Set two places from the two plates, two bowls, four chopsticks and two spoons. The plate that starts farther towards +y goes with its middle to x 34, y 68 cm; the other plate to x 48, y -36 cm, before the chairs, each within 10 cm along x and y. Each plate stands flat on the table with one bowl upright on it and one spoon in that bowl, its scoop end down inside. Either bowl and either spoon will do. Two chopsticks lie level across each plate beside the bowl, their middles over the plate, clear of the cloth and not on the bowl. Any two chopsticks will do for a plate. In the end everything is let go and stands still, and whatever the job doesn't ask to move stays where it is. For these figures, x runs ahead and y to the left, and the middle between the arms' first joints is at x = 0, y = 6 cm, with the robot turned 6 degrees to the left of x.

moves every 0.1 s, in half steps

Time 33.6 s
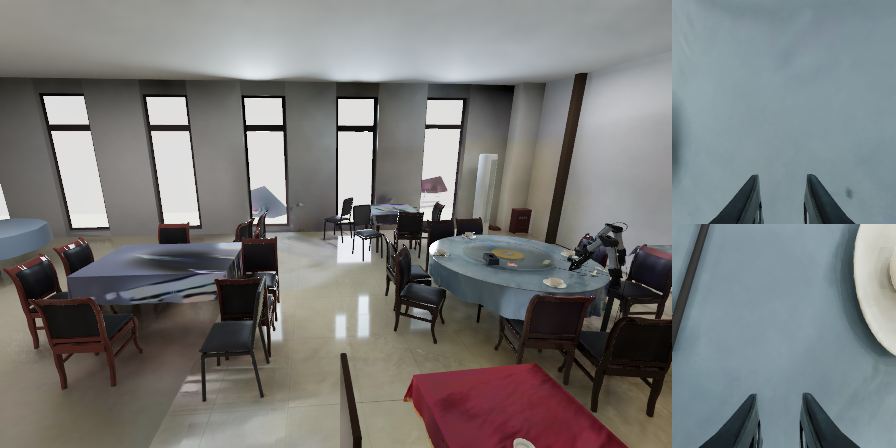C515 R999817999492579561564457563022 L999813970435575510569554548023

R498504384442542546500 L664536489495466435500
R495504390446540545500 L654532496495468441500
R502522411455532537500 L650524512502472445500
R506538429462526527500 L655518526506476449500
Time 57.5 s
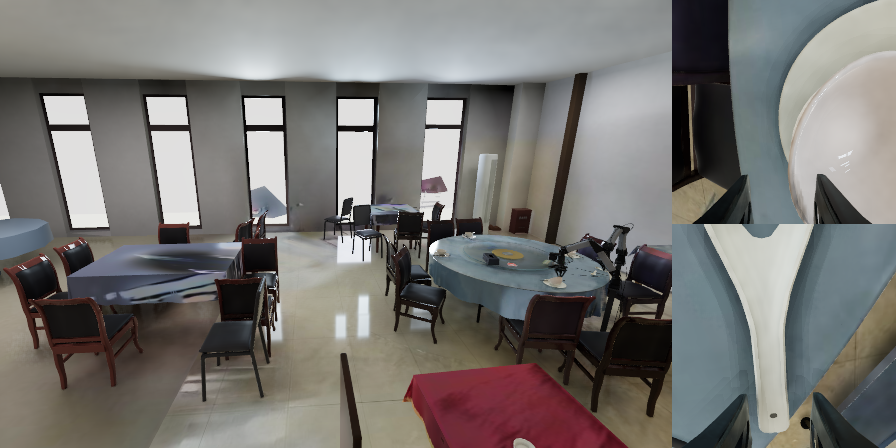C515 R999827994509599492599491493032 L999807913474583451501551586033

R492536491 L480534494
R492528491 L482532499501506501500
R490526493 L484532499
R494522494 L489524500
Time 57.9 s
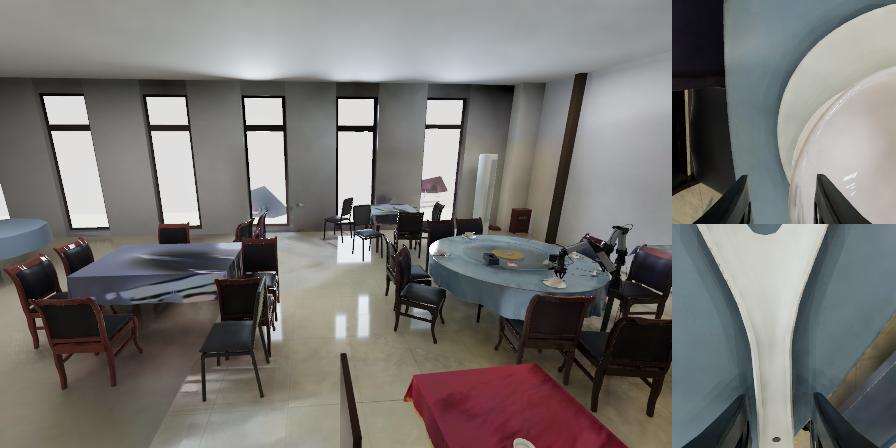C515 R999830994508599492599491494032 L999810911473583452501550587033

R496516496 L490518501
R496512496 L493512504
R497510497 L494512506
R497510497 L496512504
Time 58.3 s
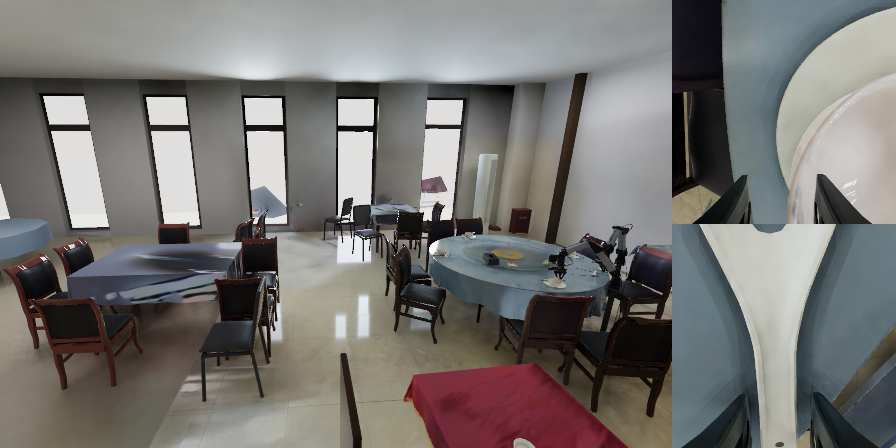C515 R999831994508599492599492494032 L999811911473583452501550587033

R499510496 L496510504
R499510496 L497510503500504500467
R499506499 L499508504500502500467
L500504503500502500486
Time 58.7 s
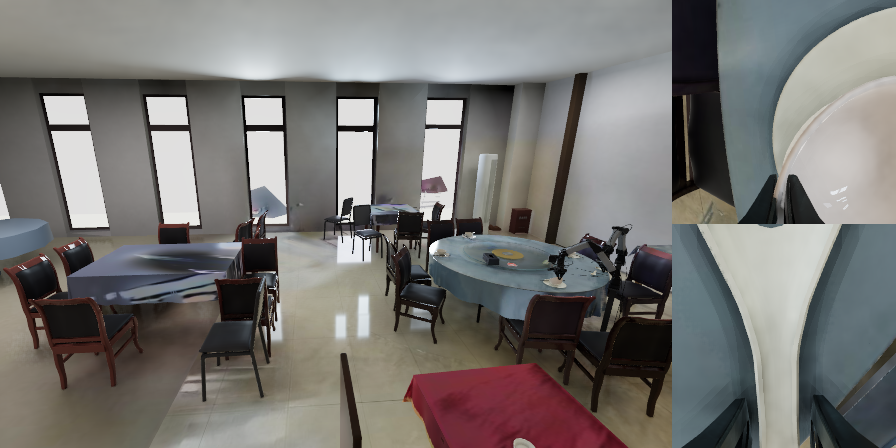C515 R999832993508599492599492494032 L999812911472583452502550587006

L501502501500500500495
L500502500500500500495
L501502499500500497495
R500500500500500500468
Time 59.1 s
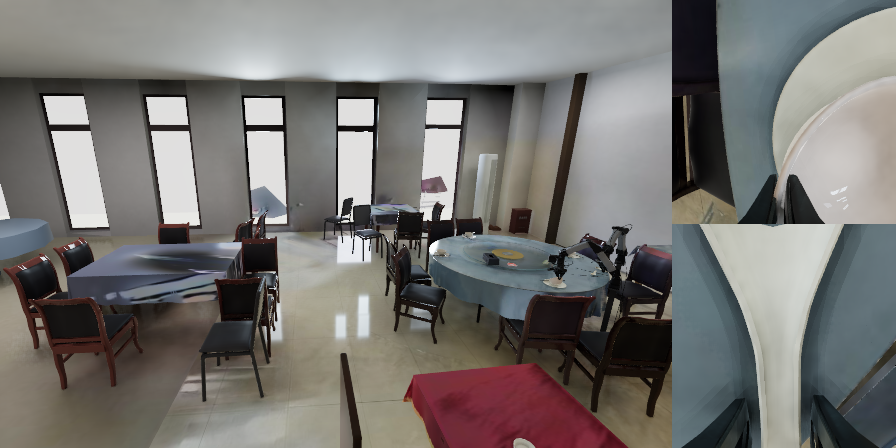C515 R999832993508599492600492494024 L999812911472583452502550587006

R500500500500500500468
R500500500500500500485
R500500500500500500485
R500500500500500500485
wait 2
L500492497503500500495
L500482494507500499495
R500482500 L500480492517500500495
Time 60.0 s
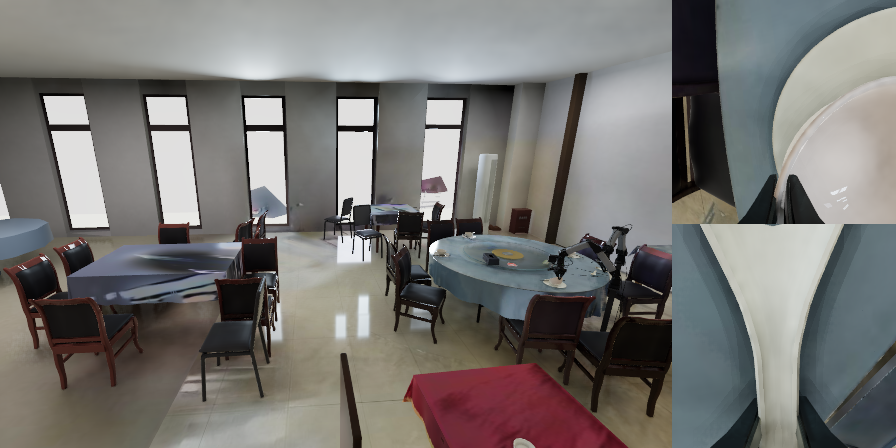C515 R999832993508599492600492494015 L999812911473584453503549587006

R500464500 L500476489527498501495
R501442504 L503480489535498502495
R499422504 L503480492540500503495
R490422530494506503490 L501484499542502503496
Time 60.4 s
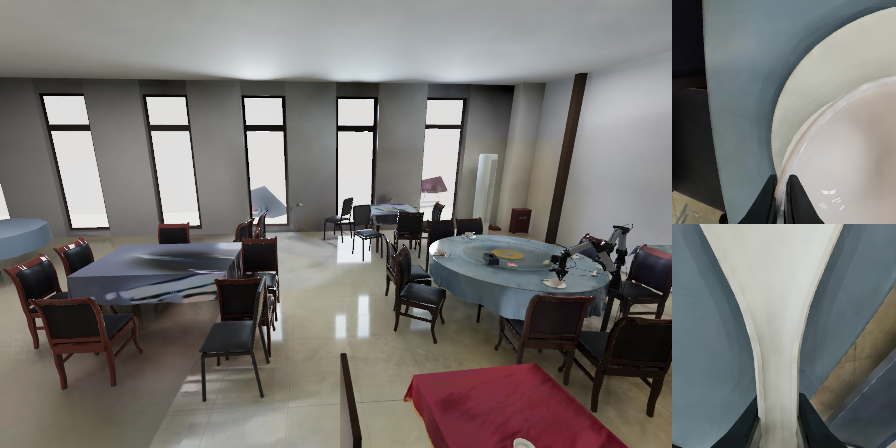C515 R999826994508599492599492494015 L999813908475591466501536593006

R487434555493512501490 L499486504544504504496
R484446598489520500490 L497488511545506506496
R481448620486522500490 L497490517547506507496
R477444633483522503490 L497492523547506507496
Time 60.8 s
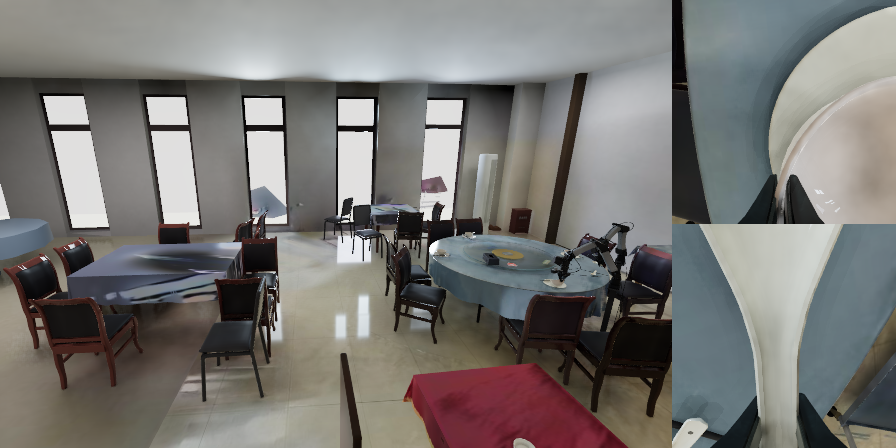C515 R999820999506599487597491477015 L999815905477596482500518598006

R476440634482520504490 L497494525548506506496
R470436631480518508490 L497496528549508507496
R468434630482518510490 L497498531551508509496
R471438627480518508490 L497500537551508509496
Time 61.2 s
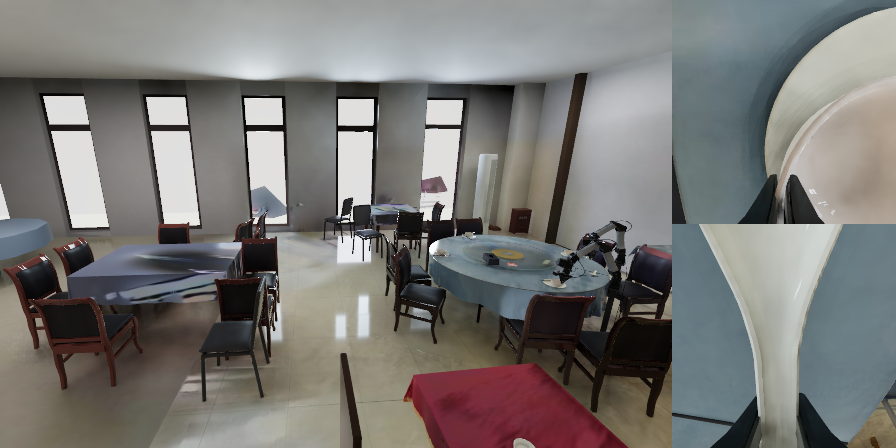C515 R999811999498598480591494459015 L999817903477597501498499600006

R476446626479518507490 L497500540551508509496
R477450624479518507490 L496500541548510509496
R477450624479518507490 L496498538544510507496
R474446624479520510490 L494490534533508507496
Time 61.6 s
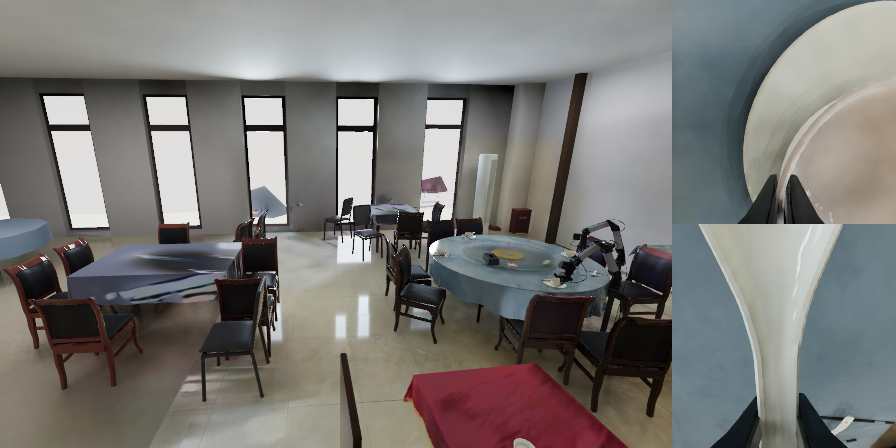C515 R999805999490596474583494445015 L999820904477595519498480598006

R473444623479522510490 L493486530523508509496
R476446620479524510490 L490482527516506510496
R476444617479524510490 L489480523511506511496
R478456606480522511490 L489480520510504510496
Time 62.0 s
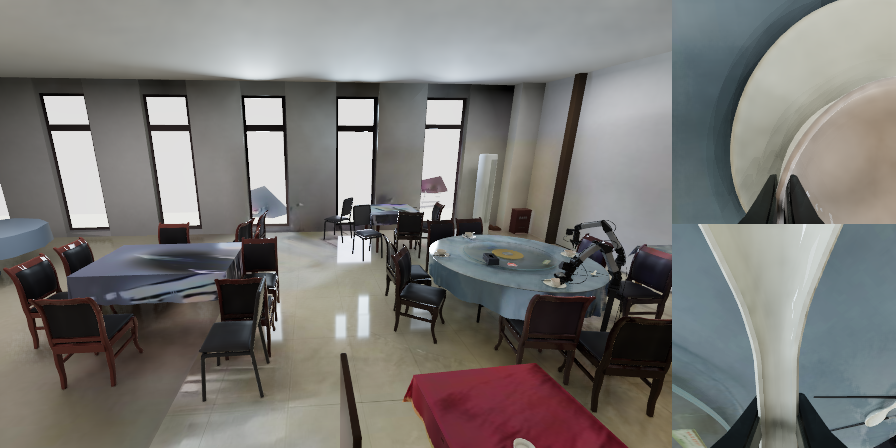C515 R999798999479594472573496432015 L999821905478595524499475597006

R481466595479520510490 L487478518510504510496
R490502561480516508490 L489478517507504510496
R493532538482510507490 L487478513506502509496
R503560511484504504490 L490480510503502508496
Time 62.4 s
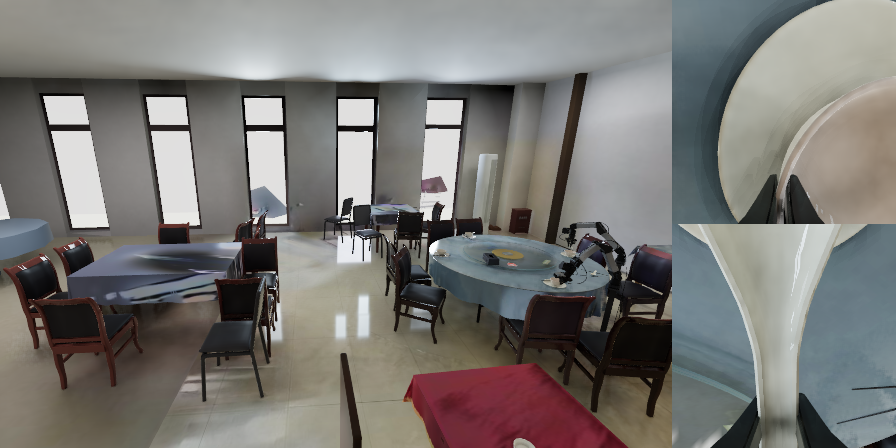C515 R999800999474591469566493425015 L999821907477593527501472596006

R500572508490502504490 L491480506501502507496
R499564507496500507490 L493482504
R496554507497498508490 L494482500
R493530510501498510490 L494486500
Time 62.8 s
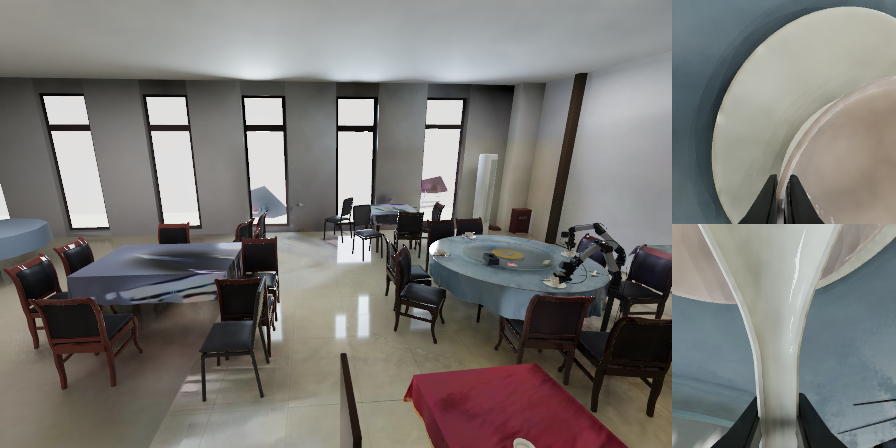C515 R999810999475591466565489425015 L999819908475593528502472596006

R491514511501498510490 L497494500
R493502507500498508490
R493498504500498508490
R494498503499498507490
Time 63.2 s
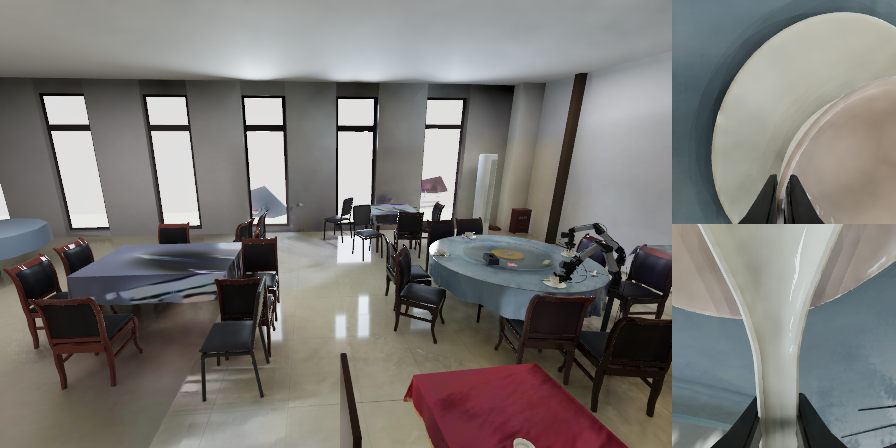C515 R999812999474591467565491425015 L999819908474593528502472596006

R494498500499498507490
R497498500
hold
hold
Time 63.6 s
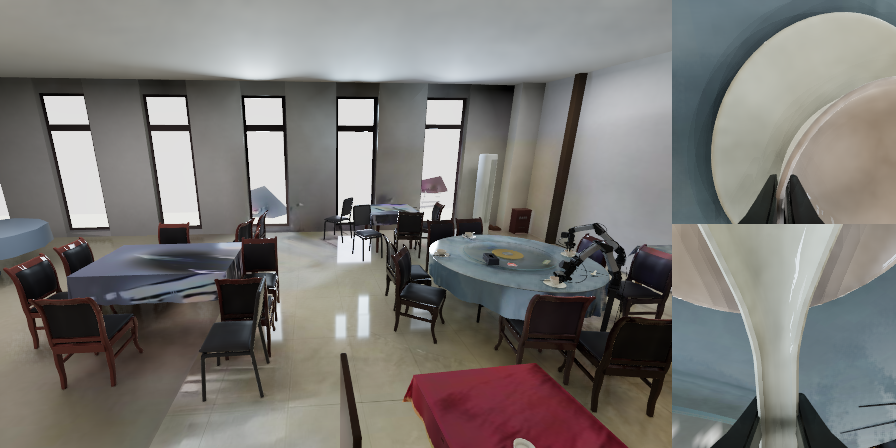C515 R999811999472590466566493425015 L999819908474593528502472596006

hold
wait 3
R500514500 L500506497
R499524501 L500512497
R500532503 L500518497
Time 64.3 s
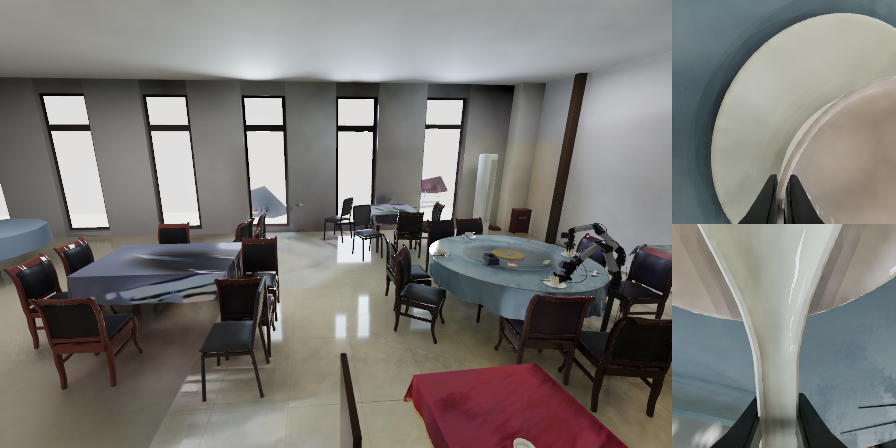C515 R999813999472589466566492425015 L999818908474592528503472596006

R500532503 L501522499
R500520503 L503528497
R499508504 L506534497
R497500506 L507532499
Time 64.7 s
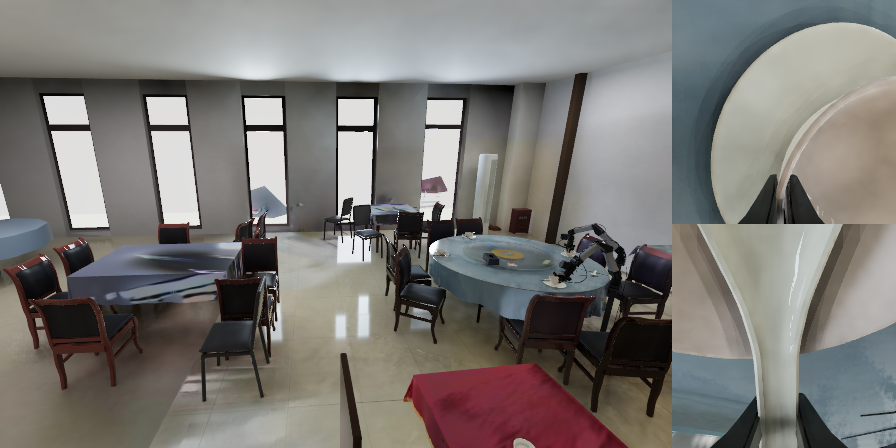C515 R999816999472589465566492425015 L999819908472592528503472596006

R497500503 L508532497499498493496
R497500503500500500515 L510530496499498493496
R499500501500500500515 L510528496499498493496
R499500501500500500513 L510528496499498493496
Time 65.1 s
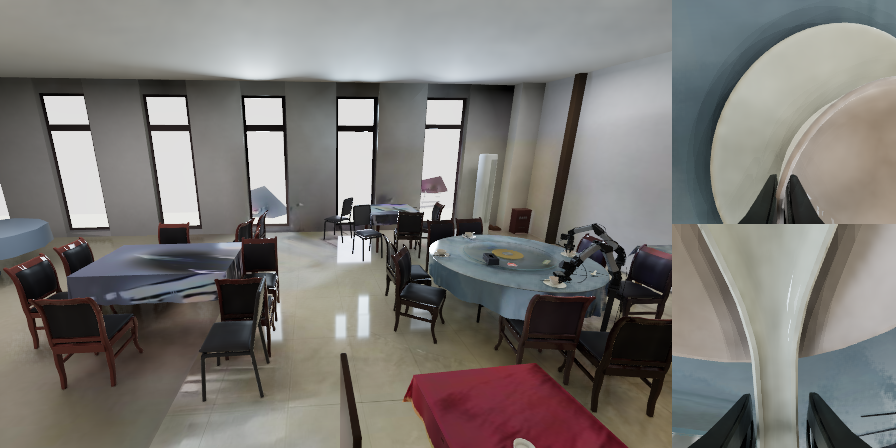C515 R999817999472589465566491425029 L999819908472592528503472596006

R497498503 L510528496499498493496
R497496503 L510524496499498493496
R497496503 L508514497
R499496501 L503506497499500499524
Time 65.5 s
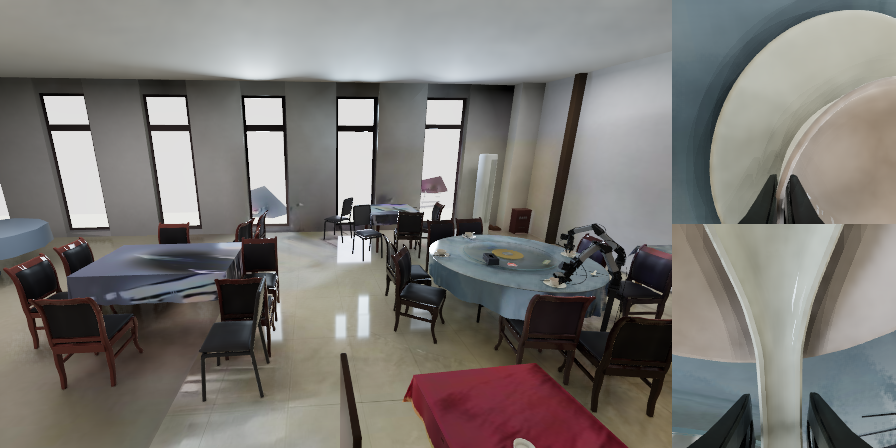C515 R999817999472589465566492425029 L999822908474592528503472596008

L503506497499500499524
L503506497499500499518
L506506497
L506506497
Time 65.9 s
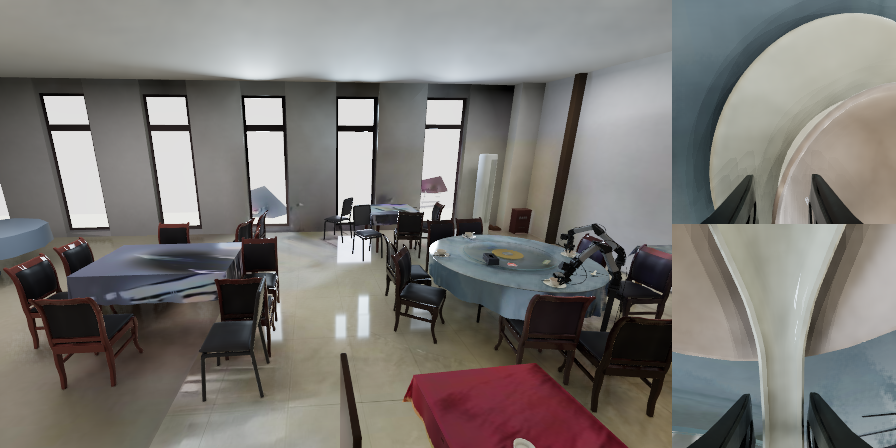C515 R999817999472589465566492425029 L999822908473592528503472596028

L506504497
L506504497
L504502499
R501480499 L504502499
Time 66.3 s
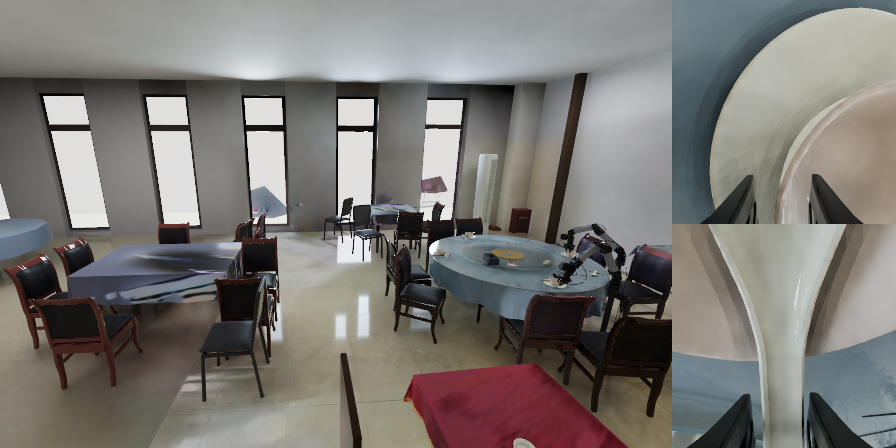C515 R999817999472589465566492425029 L999822908474592528503472596028

R501462499
R500426497 L507484493
R503398494 L511466489
R506390483501496499493 L516436484
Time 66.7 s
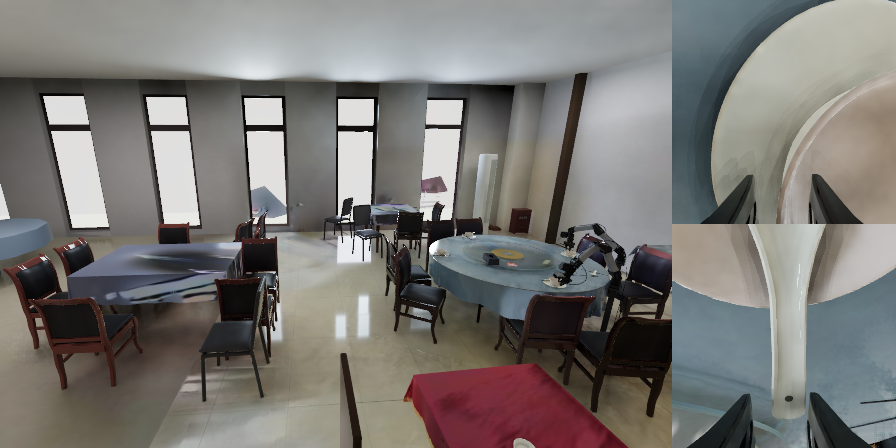C515 R999809999472589466566492425028 L999823907476593527502472596028

R509390469503492497493 L516402482
R513418434506480494495 L513378487501504507500
R512442407513468493500 L511370494503506508500
R512472370518452490500 L535402518500520508505
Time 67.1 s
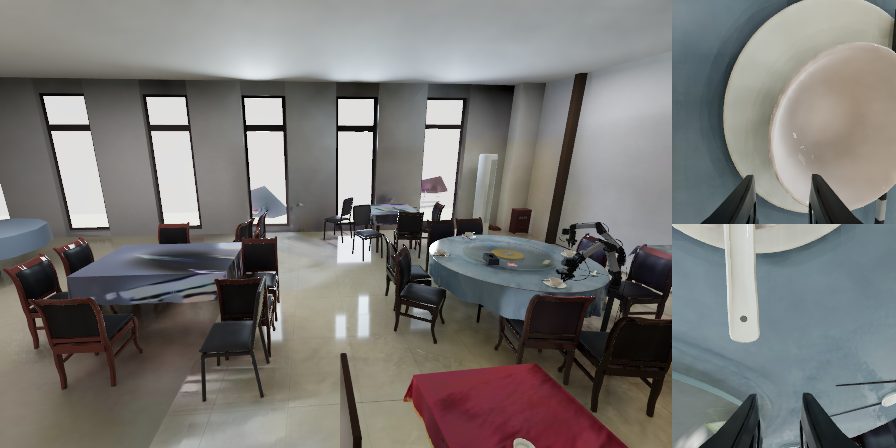C515 R999799999478590464572490432022 L999810906476593527502473596029

R509496353525442489500 L564436538500534506505
R505510354531436492500 L603466561497550503500
R502516363535434496500 L633486580496564501500
R499508422531456503500 L644488588497570503500
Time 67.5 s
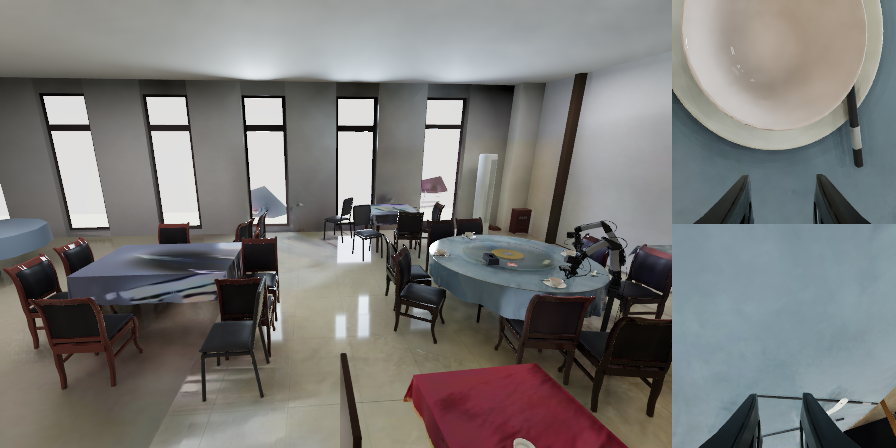C515 R999802999497594465590488459022 L999808914485595529524476594032

R497498477524476507500 L640484590499572507500
R494492517518494510500 L635482588501572510500
R500490525514500506500 L635486588501572510500
R503488517511500506500 L636488585501572510500
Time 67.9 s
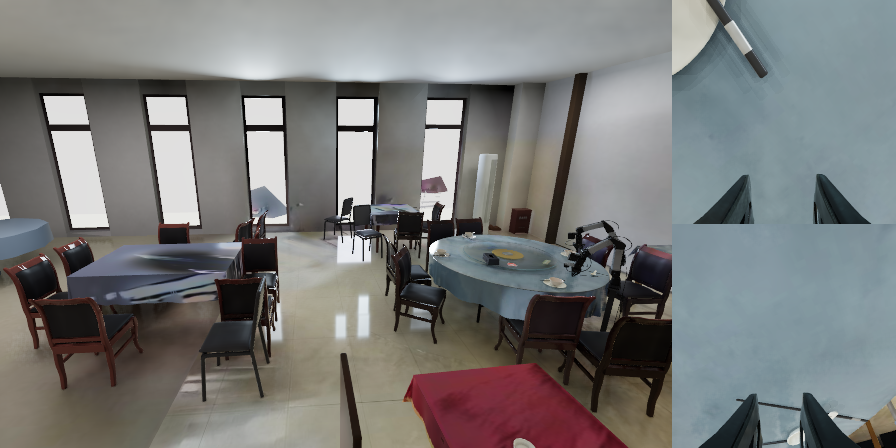C515 R999803999497596470593491464022 L999809929496595530558478578032

R503488511510498504500 L634490587501570510500
R503488508507498504500 L631490584501568510500
R501490507 L630492582501566510500
R500498503 L628492584503564511500
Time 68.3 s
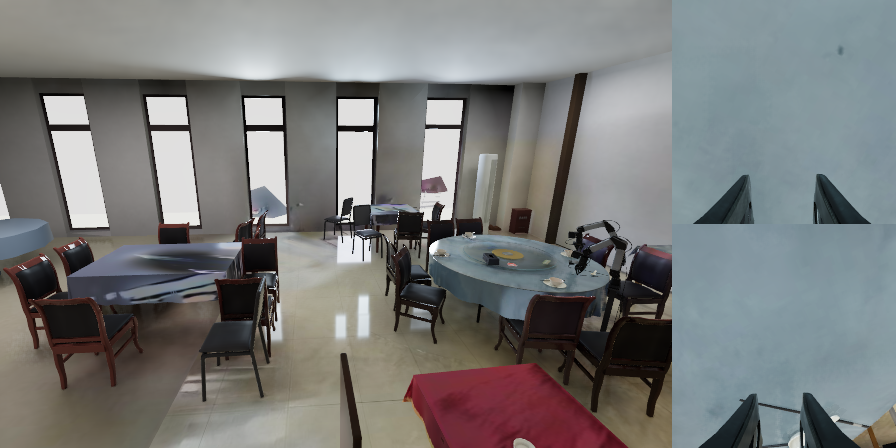C515 R999801999496596474593495465022 L999810942507596527584480550032

R501502499 L627494585504564513500
L627494588506562511500
L626498589504560510500
L624496597506558509500
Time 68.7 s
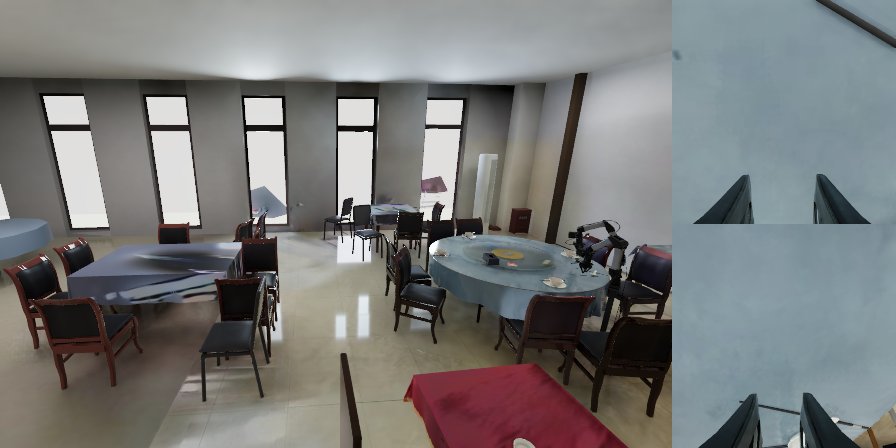C515 R999801999496596474593495465022 L999812954513597521598484514032

L624490605510558510500
L626488606511560509500
L627490605510560507500
L628492601510562507500
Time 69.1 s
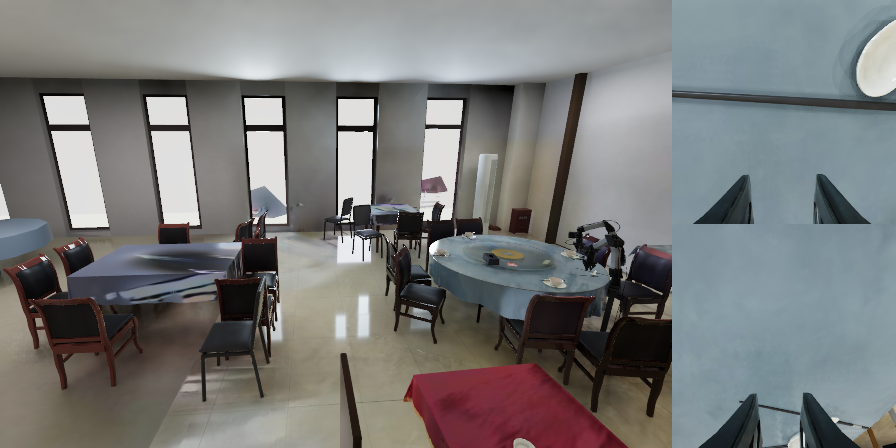C515 R999801999496596474593495465022 L999813969517597518597487481032

L631492592507566507500
L634494587507568507500
L634494584506568509500
L630496577504568507500
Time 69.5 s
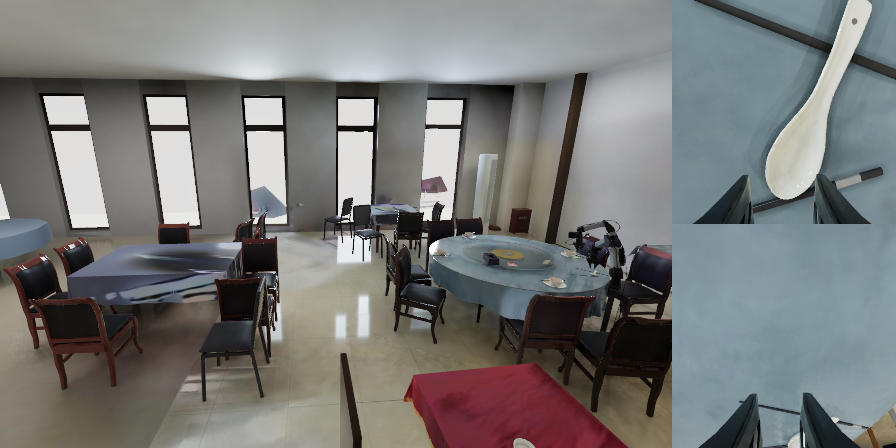C515 R999801999496596474593495465022 L999814985519597515585491448032

L627496571503568508500
L599506551501556507500
L575518536499546507500
L537532511494528506500
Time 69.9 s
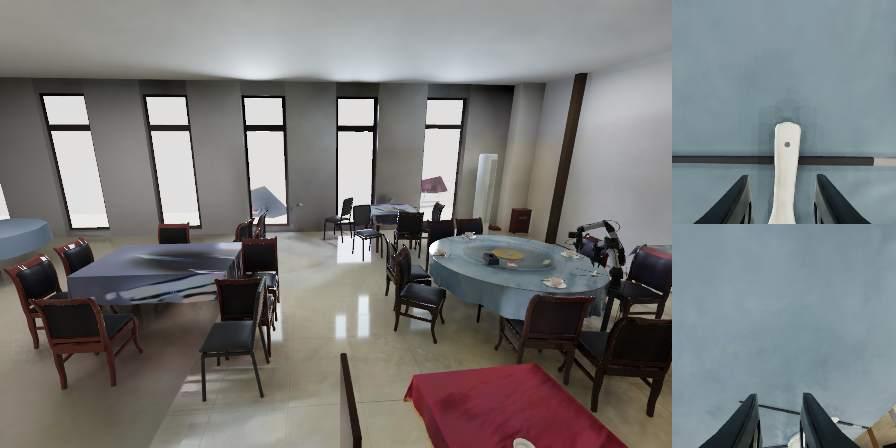C515 R999801999496596474593495465022 L999817996521597512568495427032

L514540503496516504500
L500524497497508503500
L500506503
L501498504
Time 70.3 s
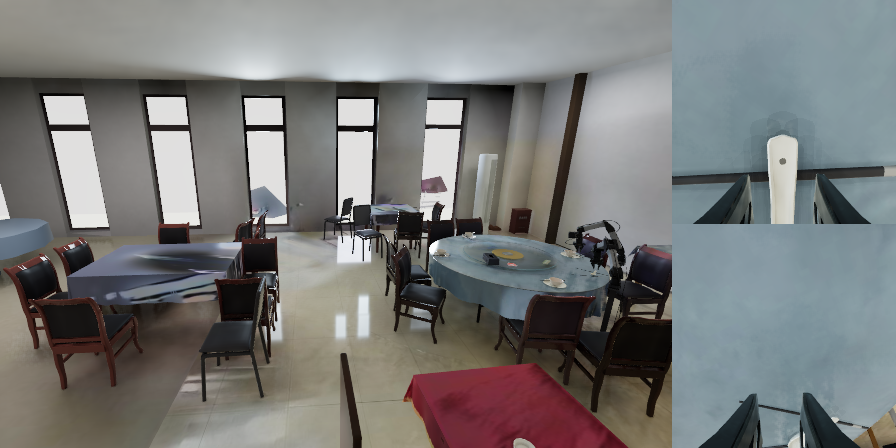C515 R999801999496596474593495465022 L999822995519598508565494424032

L501496504
L501496504
L501496504
L501496504
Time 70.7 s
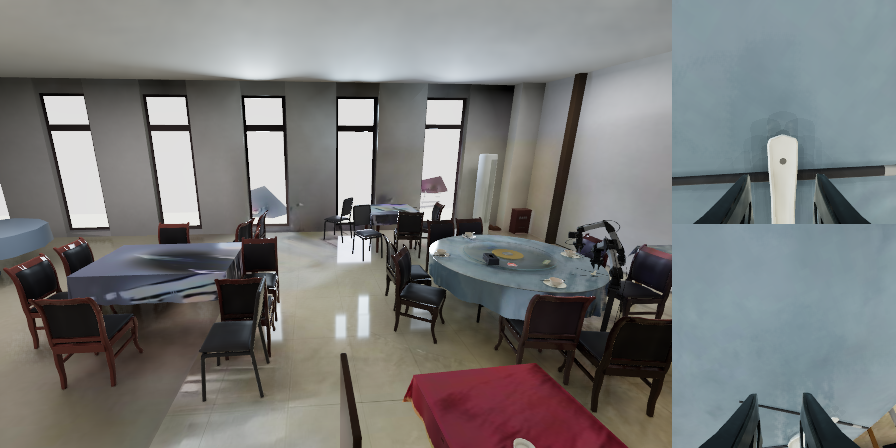C515 R999801999496596474593495465022 L999822995519598508564494424032

L501496504
L501496504
L501496504
L501496504
L501496504
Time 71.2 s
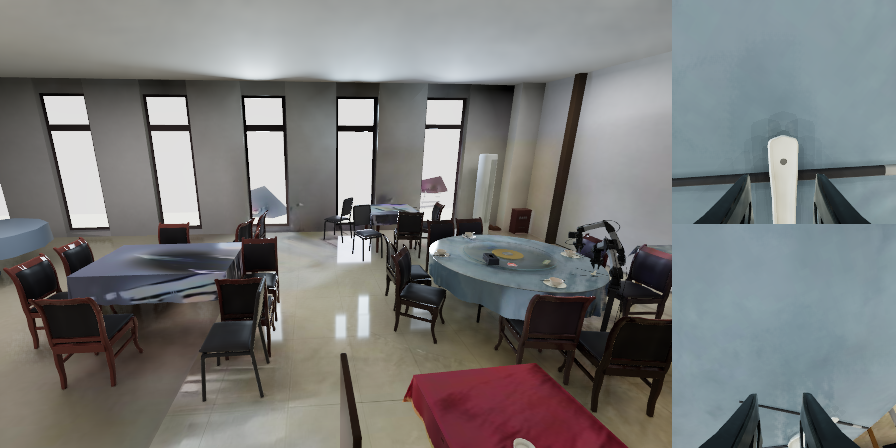C515 R999801999496596474593495465022 L999822995519598509564494423032

L503498503
hold
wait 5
L500514497
L497526494
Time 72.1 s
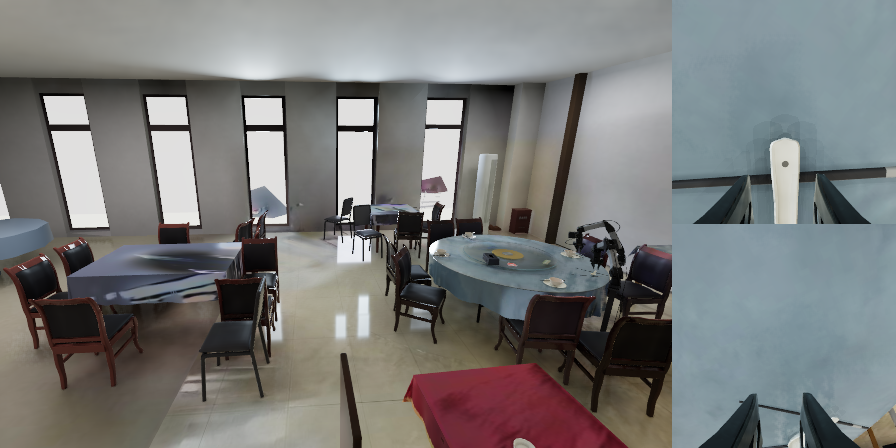C515 R999801999496596474593495465022 L999822996519598509564495423032

L500540494
L500554492
L501550493
L500542494
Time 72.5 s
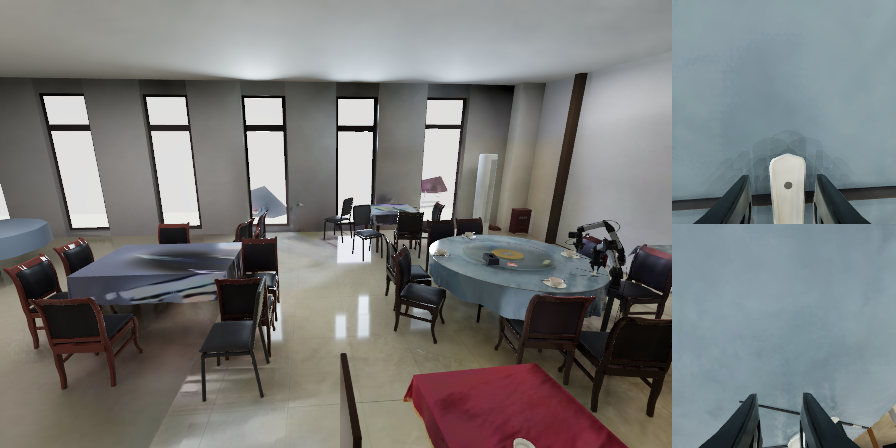C515 R999801999496596474593495465022 L999827996519598509564494423032

L501532496
L501526496
L501522493
L500520492
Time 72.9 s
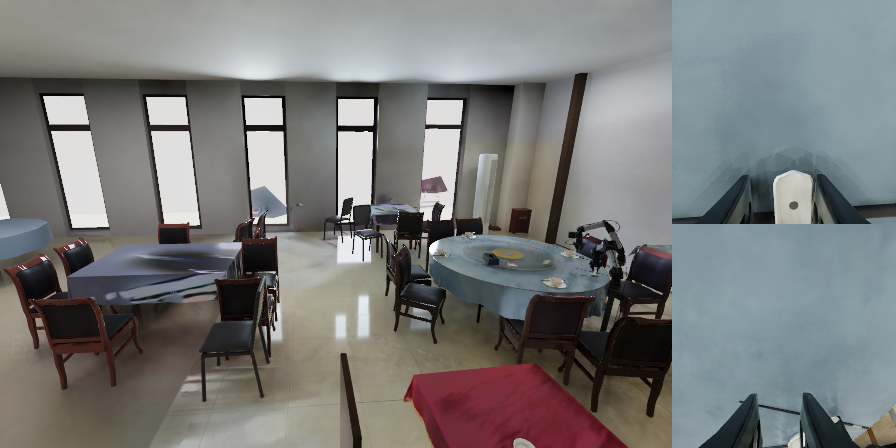C515 R999801999496596474593495465022 L999830997520598510564495423032

L499516490
L499514490
L499512490
L499512490
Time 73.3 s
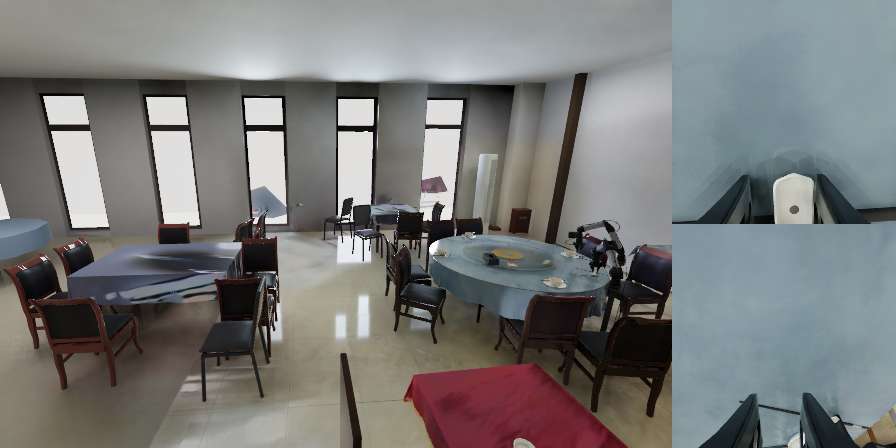C515 R999801999496596474593495465022 L999830996520598510564495423032

L499510490
L501506493
L501506496499500499468
L501506496499500499468
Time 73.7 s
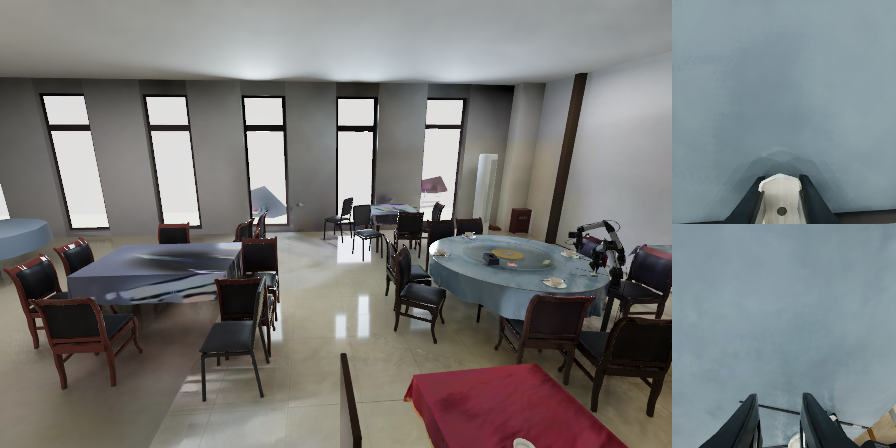C515 R999801999496596474593495465022 L999831996519598510564495423016

L501504493497500500486
L501504493497500500485
L501504493497500500485
L501504493
L501504493
L501504493
L501504493
L500492494
L499480496
L497466497
L496452501
L496418501
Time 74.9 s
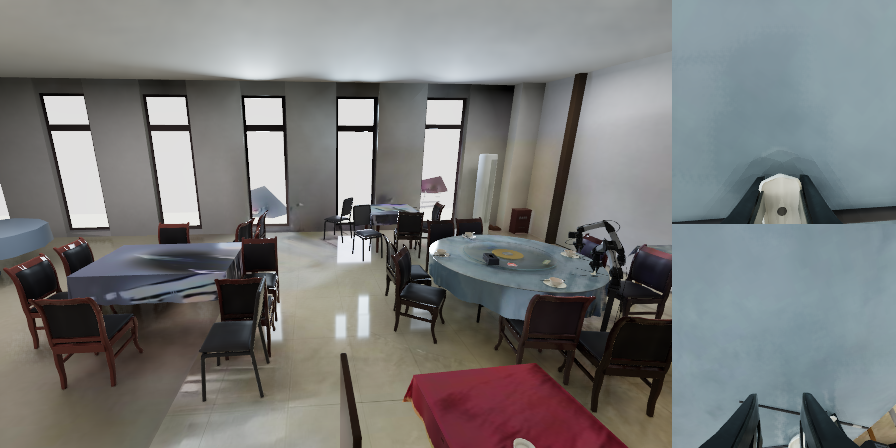C515 R999801999496596474593495465022 L999831995519598508564493423017

L496384504
L476372504508490497490
L458366503516480496490
R501504484503494500500 L417380484518462496490
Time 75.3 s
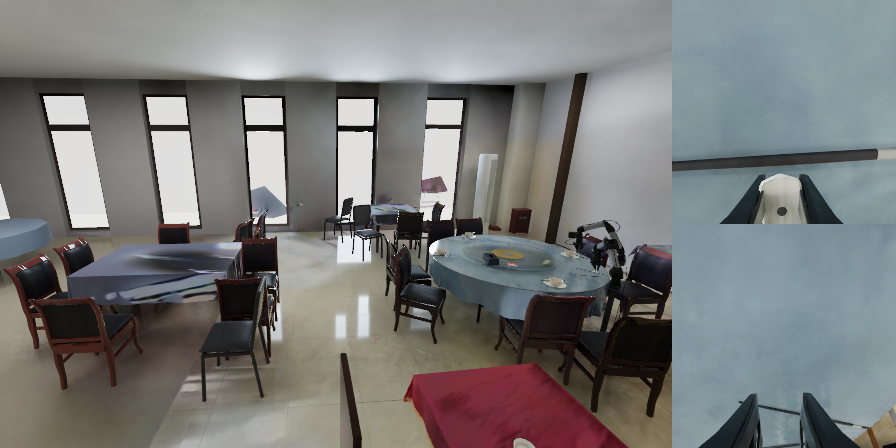C515 R999801999496596474593495465022 L999822990519598504567491426017

R502506467504488499500 L383400478520446494490
R503514432510474499500 L356422474523434494490
R499518402517460500500 L349428481528428494490
R496522377523448503500 L352428487533426496490
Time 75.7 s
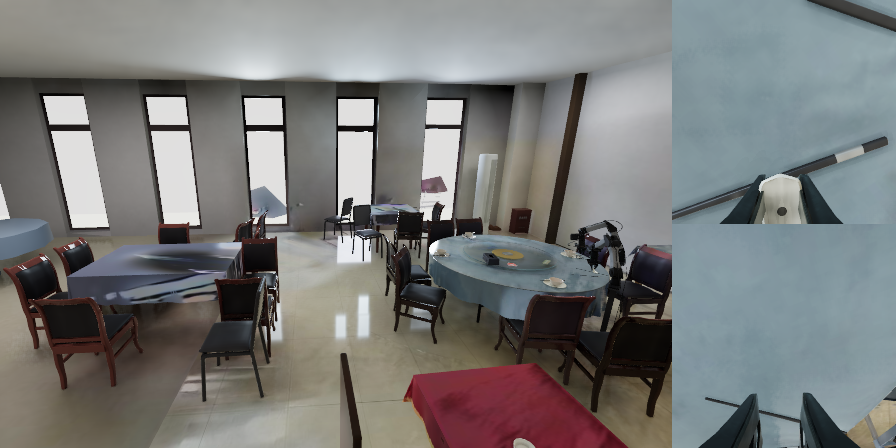C515 R999804999503597476597492478022 L999817976517598509586489451017

R493524368528442506500 L353426491535426499490
R492528367531440509500 L349428492535424502490
R491532368531440511500 L344432488534424506490
R489532370531442514500 L340436481533426507490
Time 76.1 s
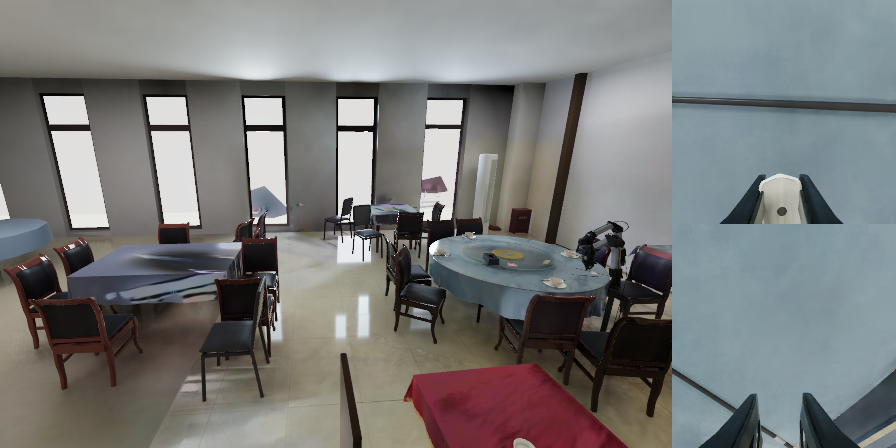C515 R999808999508599490599493513022 L999812967512597522599491487017

R486532370531444517500 L337438475530426510490
R485530368528446520500 L333438471530426513490
R483530367527446521500 L330440468527428513490
R483532373525450523500 L330440463524428516490
